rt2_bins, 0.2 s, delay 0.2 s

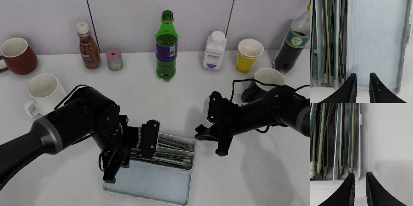R 339 -106 61, 12 64 -76, 98 -19 -1, 11. L 255 76 94, 0 -13 -99, -99 14 -1, 13. Camera 5 1 713, 55 1 -84, 0 -100 -1

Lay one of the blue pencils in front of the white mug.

0 128 128 128 128 128 128 229 127 125 126 128 128 124 223
